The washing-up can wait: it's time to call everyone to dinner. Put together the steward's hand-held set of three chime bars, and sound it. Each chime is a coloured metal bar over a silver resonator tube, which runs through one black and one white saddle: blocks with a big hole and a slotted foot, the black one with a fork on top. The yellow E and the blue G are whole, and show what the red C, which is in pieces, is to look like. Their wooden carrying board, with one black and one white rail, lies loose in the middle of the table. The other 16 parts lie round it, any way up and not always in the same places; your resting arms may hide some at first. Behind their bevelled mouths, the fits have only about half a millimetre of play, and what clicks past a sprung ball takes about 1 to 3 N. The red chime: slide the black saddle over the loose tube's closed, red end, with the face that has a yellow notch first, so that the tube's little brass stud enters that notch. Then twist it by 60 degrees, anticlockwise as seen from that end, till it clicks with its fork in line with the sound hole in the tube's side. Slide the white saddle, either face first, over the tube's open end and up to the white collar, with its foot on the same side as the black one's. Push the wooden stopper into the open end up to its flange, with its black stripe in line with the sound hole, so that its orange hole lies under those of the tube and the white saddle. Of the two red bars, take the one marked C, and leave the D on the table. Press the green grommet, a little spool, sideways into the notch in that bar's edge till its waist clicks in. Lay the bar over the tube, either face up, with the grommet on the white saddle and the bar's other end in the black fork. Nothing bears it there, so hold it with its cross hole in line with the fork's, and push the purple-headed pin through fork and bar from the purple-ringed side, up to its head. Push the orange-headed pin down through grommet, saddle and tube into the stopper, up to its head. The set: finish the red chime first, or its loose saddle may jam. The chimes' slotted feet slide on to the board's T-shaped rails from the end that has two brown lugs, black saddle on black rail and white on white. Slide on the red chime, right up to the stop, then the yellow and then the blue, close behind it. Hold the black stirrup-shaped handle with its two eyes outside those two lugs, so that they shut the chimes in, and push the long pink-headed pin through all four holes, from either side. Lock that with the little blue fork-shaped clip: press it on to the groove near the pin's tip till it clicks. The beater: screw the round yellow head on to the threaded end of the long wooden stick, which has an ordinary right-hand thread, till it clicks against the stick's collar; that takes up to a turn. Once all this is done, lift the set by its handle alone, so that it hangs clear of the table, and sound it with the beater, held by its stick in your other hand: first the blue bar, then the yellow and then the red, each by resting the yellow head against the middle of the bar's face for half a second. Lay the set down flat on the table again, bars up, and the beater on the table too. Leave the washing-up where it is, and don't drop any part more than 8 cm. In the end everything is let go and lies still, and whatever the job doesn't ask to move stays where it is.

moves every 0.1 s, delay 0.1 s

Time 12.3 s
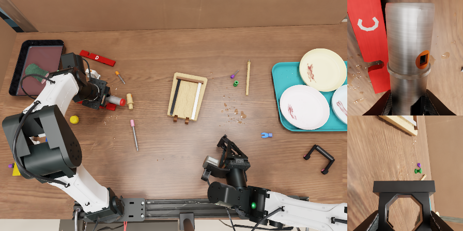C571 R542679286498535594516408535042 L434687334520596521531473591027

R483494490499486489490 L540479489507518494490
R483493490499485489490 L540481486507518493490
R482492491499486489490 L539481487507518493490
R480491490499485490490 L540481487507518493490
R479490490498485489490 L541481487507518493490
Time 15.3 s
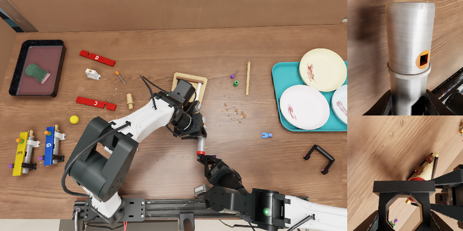C571 R525676274464559572437428528042 L523683294561575474578438503027

R499498500 L519486506504505492490
L518487506504505493490
L518487506504505493490
L518487505504505493490
L518487505504505493490
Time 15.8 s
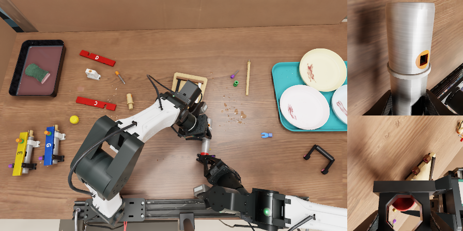C571 R524675274464559572437427528042 L526683292561574472577436499027

L516487506503504493490
L513487506503503493490
L511487507503503494490
L510487507503502494490
L510487507503502494490
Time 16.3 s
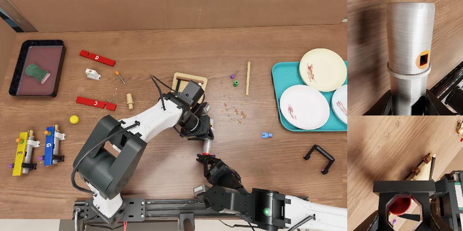C571 R524675274464559572437427528042 L528683292561574471576435497027

L510487507502502494490
L509489506502502495490
L506492504502501497490
L502497501
hold
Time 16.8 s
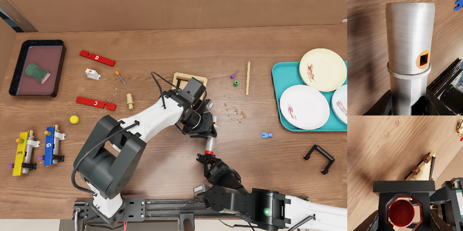C571 R524675274464559572437427528042 L531680294564571471573432494027

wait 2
R500501499500500503490
R500501498501500505490
R501503499502501509490
R504508499502501511490
R509514499501501507490
R510516500500501503490
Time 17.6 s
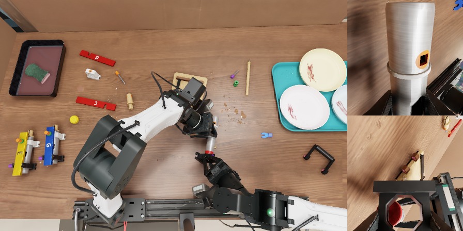C571 R523672275458552575447419526042 L531680294564571472573432494027

R507513500
R507513499
R507513499
R507513499
R506513499
R506512499
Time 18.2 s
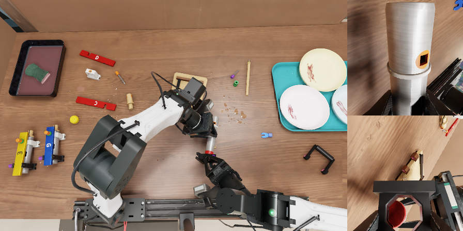C571 R524673275457550575449418526042 L531680294564571472573432494027

R505510499
R503506499
R501503500
hold
hold
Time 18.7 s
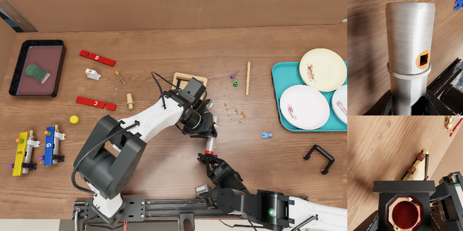C571 R525676275458551575448419526042 L531680294564571472573432494027

hold
hold
R501500502
R501500505
R501501504
R499502501501497499490
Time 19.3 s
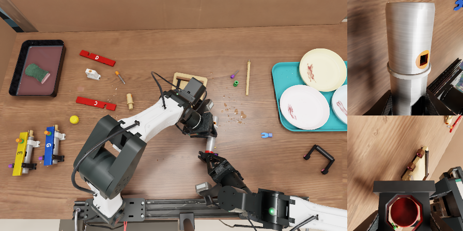C571 R526676276458550576451418528042 L531680294564571472573432494027

R499502499501497498490
R499501499501497498490
R499500499500497498490
R499501499500498498490
R499501498
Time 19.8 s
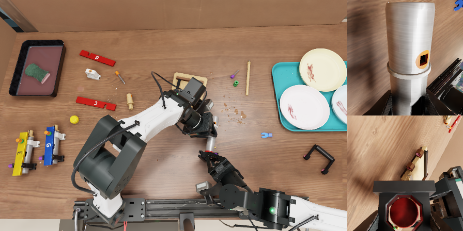C571 R526676276457550575451417527042 L531680294564571472573432494027

hold
hold
R500500501
R500501502
R500501503
R501501505
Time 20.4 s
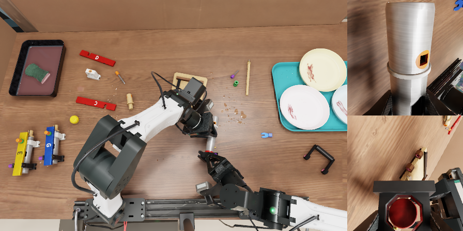C571 R525676276457550575450418526042 L531680294564571472573432494027

R502501507
R502501509
R502501508
R501501508
R502501508
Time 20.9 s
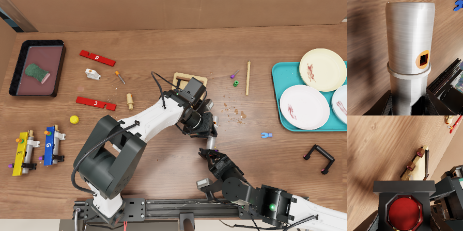C571 R526676279457550575450418527042 L531680294564571472573432494027

R501501507
R501500507
R501501508
R501501507
R501501507
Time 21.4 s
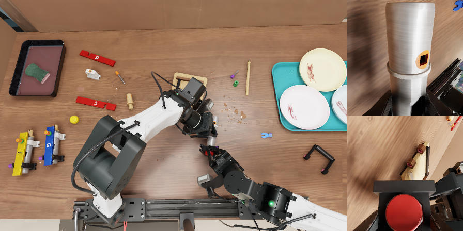C571 R527677282457550575450418527042 L531680294564571472573432494027

R501501507
R501501506
R501501506
R501501507
R500500505
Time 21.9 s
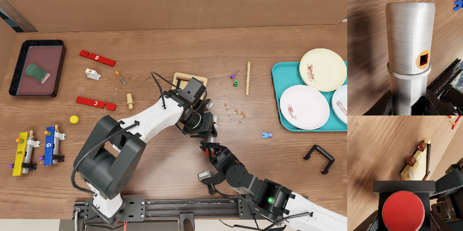C571 R528677285457550575450418527042 L531680294564571472573432494027

R500500502
hold
hold
hold
hold
